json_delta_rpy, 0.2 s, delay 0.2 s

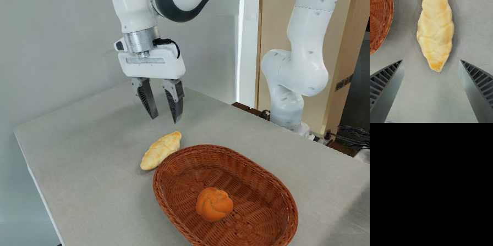R 445 -122 120, -3 11 -99, 25 -96 -11, 83. Camera 746 414 489, -47 -69 -55, -77 62 -12

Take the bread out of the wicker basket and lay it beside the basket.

{"done": true}
